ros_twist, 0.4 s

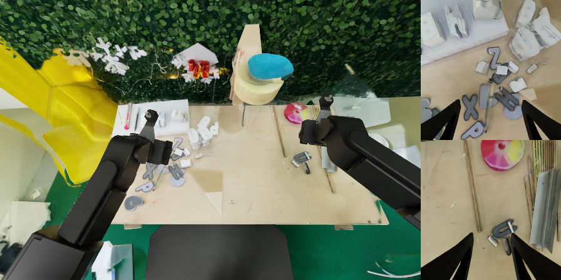R 514 -290 130, 41 -6 -91, -15 -99 -1, 46. L 477 189 130, 46 -13 -88, -26 -97 0, 77. Base. Camera 216 20 656, 48 1 -88, -1 -100 -1

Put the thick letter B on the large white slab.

right_twist: {linear: {x: 0.000, y: 0.000, z: 0.000}, angular: {x: 0.00, y: 0.00, z: 0.00}}
right_gripper: {position: 0.047}
left_twist: {linear: {x: -0.002, y: 0.014, z: 0.004}, angular: {x: 0.01, y: -0.01, z: 0.01}}
left_gripper: {position: 0.078}
cmd_vel: {linear: {x: 0.000, y: 0.000}, angular: {z: 0.000}}
